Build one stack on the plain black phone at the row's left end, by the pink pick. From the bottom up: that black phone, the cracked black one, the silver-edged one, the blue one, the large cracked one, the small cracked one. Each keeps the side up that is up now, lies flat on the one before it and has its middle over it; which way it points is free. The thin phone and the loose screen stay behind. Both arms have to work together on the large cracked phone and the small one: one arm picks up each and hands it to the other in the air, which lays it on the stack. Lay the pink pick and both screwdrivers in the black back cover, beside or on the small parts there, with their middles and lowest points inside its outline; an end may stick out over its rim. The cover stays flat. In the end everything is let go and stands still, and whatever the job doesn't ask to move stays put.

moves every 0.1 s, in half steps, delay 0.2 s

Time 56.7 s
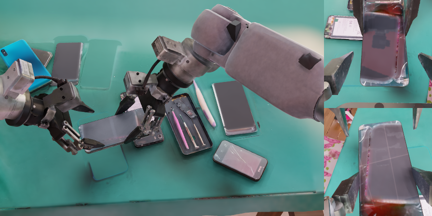C555 R481690366437575478467500594072e580610310 L471684362564573523533500406088e392598266

L500496502
L500496500
L500496500
hold
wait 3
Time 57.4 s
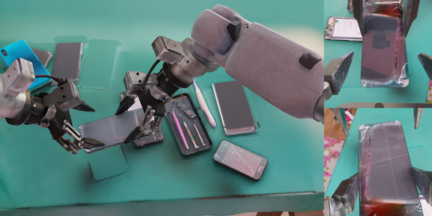C555 R481690366437575478467500594072e580610310 L471684363564573523533501406088e392598266

L510510503
L520520504500498498500
L522524504
L514516499
L512512501
L510514503
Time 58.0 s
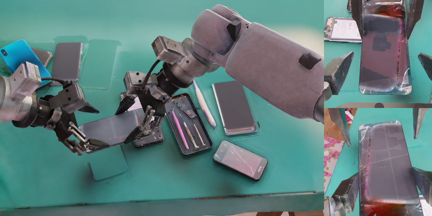C555 R481690366437575478467500594072e580610310 L473687363564573524534501406088e393599268

L510518503
L508514503
L506512505
L506512505
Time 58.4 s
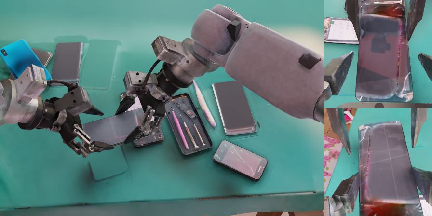C555 R481690366437575478467500594072e580610310 L475689363565573523533501406088e394600269

L506512505
L504510502
L502506502502498500471
L502502502502498500471
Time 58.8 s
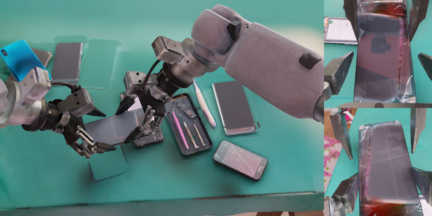C555 R481690366437575478467500594072e580610310 L476691364565573523533501406088e394601270

L502502498500500500477
L500502498498500500488
L500502500498500500488
L500502500500500500488
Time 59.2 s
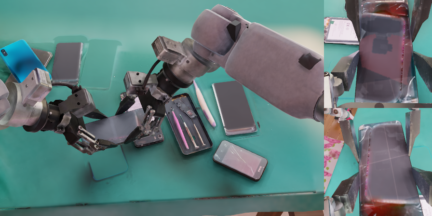C555 R481690366437575478467500594072e580610310 L476691364564573525534501406072e394601270

hold
hold
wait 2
R498500500500500500518
R498500500500500500518
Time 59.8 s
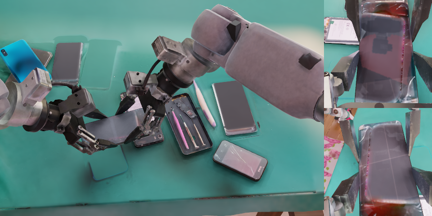C555 R481690366437575478467500594072e580610310 L476691364564573524534501406072e394601270

R500498500500500500515
R500498500500500500505
hold
hold
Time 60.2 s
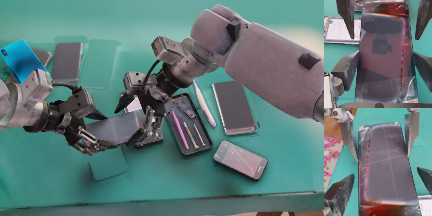C555 R481690366437575478467500594088e580609310 L476691364564573524534501406072e394601270

hold
R512482503498502500500
R522464506
R546466506500510500500 L484500517500488500490
R560478500502518500500 L469500533500476500490
R573496489500522500500 L456500540500466500490
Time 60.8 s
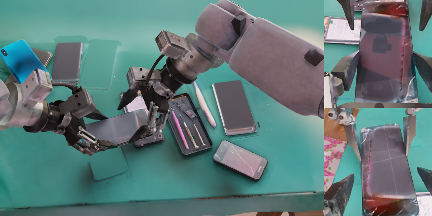C555 R484686367437574479468500595088e583608310 L476692365564573525536501407072e394601270

R572506483498520500500e602500468 L456500542500462500490
R570516479498520500500e596510465 L458498542500460498490
R564514480498520502500 L460498544500460498490e485522485
R567518476498520500500 L458502542500462498490e489522489
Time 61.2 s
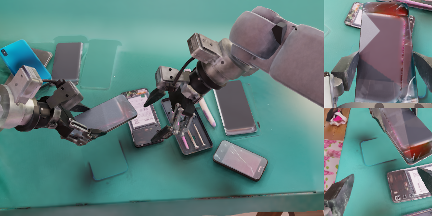C555 R497685366434575489483499599088e600604304 L466692373555573540558501419072e391602267

R568516481500520500500 L460502542500462498490
R570518479498520500500 L458502542500462500490
R570518481498520500500e573520451 L460502542500462500490
R570518483498520500500e571524449 L460502542500462498490
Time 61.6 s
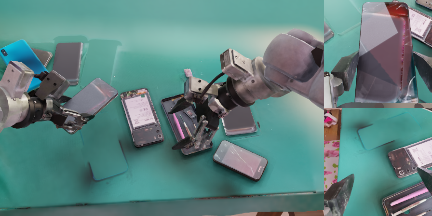C555 R510688363433574499498499600088e616605296 L457693383541573555579501439072e390605265

R566516480500522500500 L460502544500462498490
R566520480500522500500 L459502546500462500490
R566520478498520500500 L455500548500460500490
R568520481498520500500 L455500546500460500490
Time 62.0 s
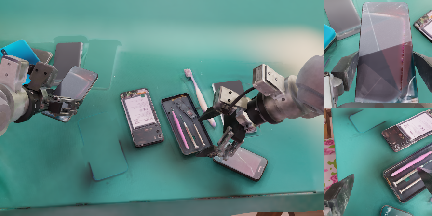C555 R522691362434574508512499599088e628608287 L448693390527573563592500460072e390607266

R568520481498520500500 L455500548500460500490
R568520481498522500500 L457500550500460500490
R570520481498522500500e544522436 L455500550502460500490
R568520479498520500500e542524436 L453500550502460500490
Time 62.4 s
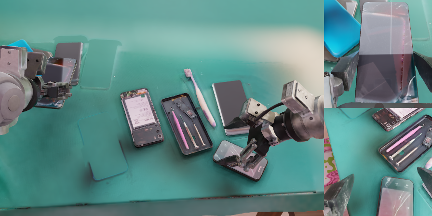C555 R535694358435574518525499597088e638610277 L439694398507573568599501489072e394609272

R568520481498522500500 L451502549500460498490
R566520482498522500500 L451500551502460498490
R566520480500520502500 L447498551502460500490
R542516486498512500500 L449504549500460500490
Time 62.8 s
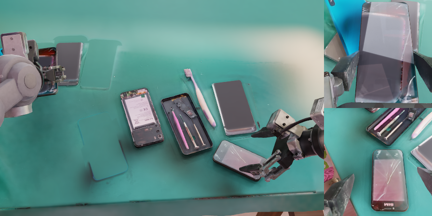C555 R551698356440574528542499591088e647614263 L429695408485573566598500521072e402611281

R515510489 L453504546500462500490
R498502496 L467502531502474500490
L471506525502480500490
L472510521500480500490
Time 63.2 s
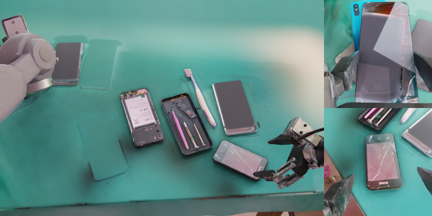C555 R558700354442575532548500587088e650615257 L420695417469573560589501545072e412615290

L478510522500482500490
L480508518502484500490
L485506511502490500490
L491508505
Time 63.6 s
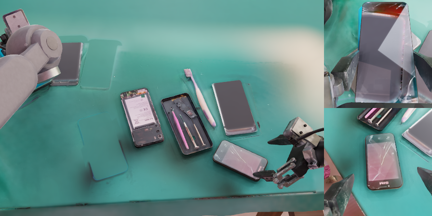C555 R558700353442575532548500587088e650615257 L416697420462573556583501556072e418618294

L496512502500496500490
L500516502
L502514502e506518503
L500512502
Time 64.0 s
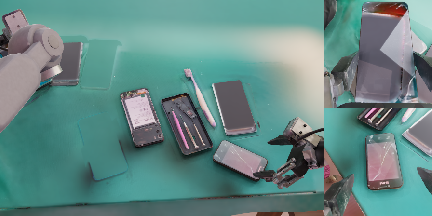C555 R558700353442575532548500588088e650615257 L414699421459573555581501559072e421620296

L500512502
Re498490502 L498506502500498498517
Re498490502 L502502502500500498517
L502502502500500500515
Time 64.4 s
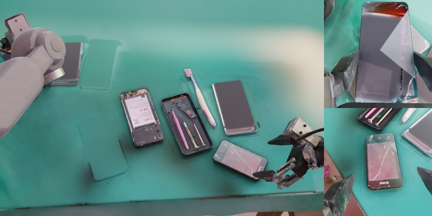C555 R558700353442575532548500587088e650615257 L414701421459573554580501559072e421622296

L502502500500500500506
hold
hold
hold
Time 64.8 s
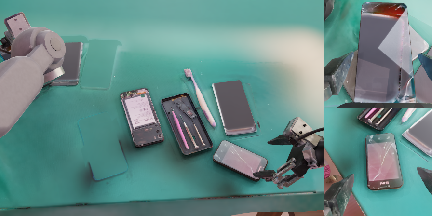C555 R558700353442575532548500588088e650614257 L414701422459573555580501560088e422622296

hold
hold
hold
hold
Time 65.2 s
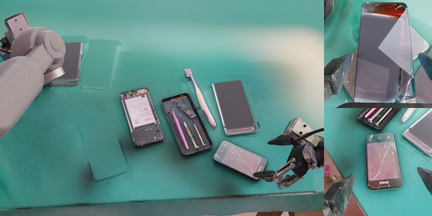C555 R558700353442575532548500587088e649614258 L415701422459573554580501560088e422622296

hold
R483520508 L500480500
R464540517 L500462500
R465552511 L510442497
R477552506 L521438494
R490540503 L520462496
R496530500 L508484499
